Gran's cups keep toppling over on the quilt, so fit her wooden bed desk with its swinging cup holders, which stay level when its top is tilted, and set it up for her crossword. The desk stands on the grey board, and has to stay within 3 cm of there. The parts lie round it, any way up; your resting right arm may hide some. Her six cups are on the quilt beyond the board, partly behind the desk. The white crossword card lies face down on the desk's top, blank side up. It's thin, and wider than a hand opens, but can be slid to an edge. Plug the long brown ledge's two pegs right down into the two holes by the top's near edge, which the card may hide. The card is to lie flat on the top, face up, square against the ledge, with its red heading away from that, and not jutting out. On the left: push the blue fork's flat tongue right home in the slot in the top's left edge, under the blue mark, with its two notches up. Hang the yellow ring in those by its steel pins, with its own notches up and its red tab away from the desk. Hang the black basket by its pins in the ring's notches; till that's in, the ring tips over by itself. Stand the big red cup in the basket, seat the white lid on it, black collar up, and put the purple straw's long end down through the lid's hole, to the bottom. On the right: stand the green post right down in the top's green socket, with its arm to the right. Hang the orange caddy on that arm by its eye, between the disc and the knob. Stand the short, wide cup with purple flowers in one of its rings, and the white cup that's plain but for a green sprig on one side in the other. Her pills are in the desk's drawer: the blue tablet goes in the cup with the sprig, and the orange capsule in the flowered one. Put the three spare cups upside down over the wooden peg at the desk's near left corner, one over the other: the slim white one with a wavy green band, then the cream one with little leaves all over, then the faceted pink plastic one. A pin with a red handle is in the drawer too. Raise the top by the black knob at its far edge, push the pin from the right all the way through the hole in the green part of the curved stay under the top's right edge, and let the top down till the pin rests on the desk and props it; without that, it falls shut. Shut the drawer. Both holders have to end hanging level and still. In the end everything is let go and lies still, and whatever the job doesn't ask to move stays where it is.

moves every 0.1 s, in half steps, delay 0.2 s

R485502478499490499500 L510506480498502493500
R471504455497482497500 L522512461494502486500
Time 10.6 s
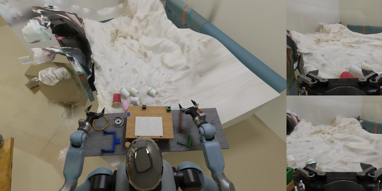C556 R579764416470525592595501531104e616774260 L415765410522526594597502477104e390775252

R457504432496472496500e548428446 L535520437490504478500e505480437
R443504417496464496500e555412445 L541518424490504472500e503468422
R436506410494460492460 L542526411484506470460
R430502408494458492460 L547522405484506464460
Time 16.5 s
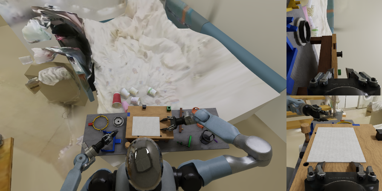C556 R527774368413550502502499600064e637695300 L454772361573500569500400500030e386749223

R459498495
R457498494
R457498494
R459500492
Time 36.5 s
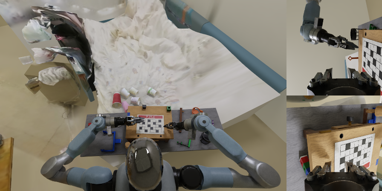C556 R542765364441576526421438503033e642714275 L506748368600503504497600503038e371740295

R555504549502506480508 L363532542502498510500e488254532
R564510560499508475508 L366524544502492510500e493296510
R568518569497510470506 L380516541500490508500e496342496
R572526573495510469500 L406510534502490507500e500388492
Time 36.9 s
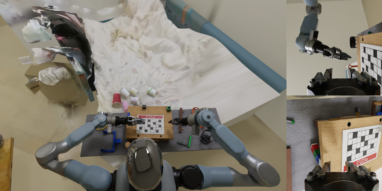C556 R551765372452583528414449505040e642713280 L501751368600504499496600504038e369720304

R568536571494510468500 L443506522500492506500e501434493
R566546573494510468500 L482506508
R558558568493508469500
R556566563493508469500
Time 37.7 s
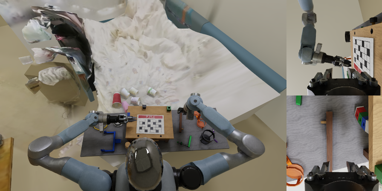C556 R575786399497597526402493516041e636709309 L489753372600507503493600504038e370703304

R517526517498500490500
R506512503 Le504490504
Le504490504
hold
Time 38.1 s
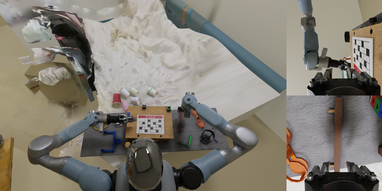C556 R578791403505597525401501516041e633708316 L489753372600507503493600504038e370701305

hold
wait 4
R502520504
R502540507501502501500
R500550506
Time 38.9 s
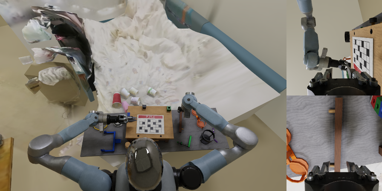C556 R578792404505597525401501516041e632709316 L489753372600507503493600504038e371700306

R502546507
R502534507e494494513
R502524504e493490510
R503508505500500497460
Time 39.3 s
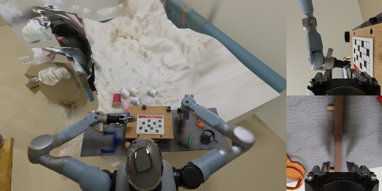C556 R578801405504597525402500517041e632710317 L489753372600507503493600504038e371700306

R502500504501500499460
R500498503500500500470
R500498500500500500483
R500498500500500500483
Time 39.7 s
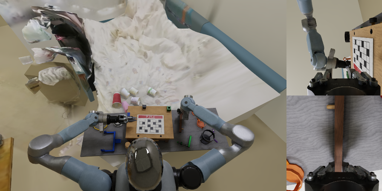C556 R579803405505597525402501517018e631709318 L489753372600507503493600504038e371700306

R499498501500500500483
R499476501
R499452501
R499438504
R499438504
R497462503
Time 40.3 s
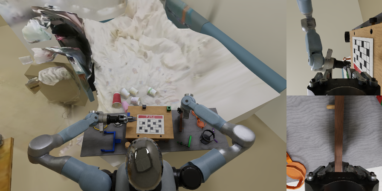C556 R579796405506597524402501518018e631707318 L489753372600507503493600504038e371700306

R497484503e500484497
Re500488497
hold
R497498500
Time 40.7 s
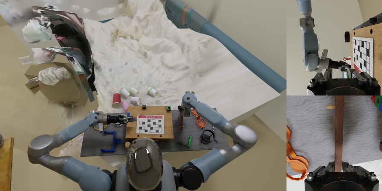C556 R579791405506597525402501518018e632705317 L489753372600507503493600504038e371700306

hold
R497498500
R497498500
R497498500
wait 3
R499480489499506507490 L518500500
R502458477498512514490 L540502501
R503432470500520518490 L561506498
R496420462500524518490 L569506498
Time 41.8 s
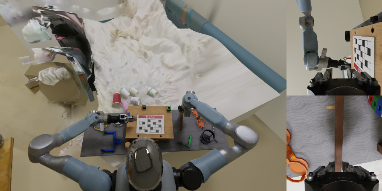C556 R579788403501597523402496521018e633704314 L493753373600507504493600504038e372700308

R479414457499528513490e508470467 L565506496
R465414452496532507490e499458486 L555506496e529486542
R444426455496532499490 L530504497e520486526
R428438460498532493490 L508504497
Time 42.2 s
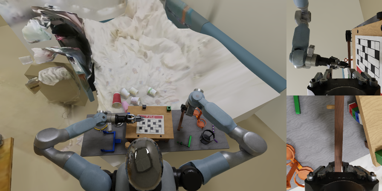C556 R575772393496598521410487542018e634699309 L505753373600507504493600504038e376698316

R410452462498530490490
R405460468499530489490e431398562
R401470476498532490490e416384561
R410472481501534490490 Le509486508
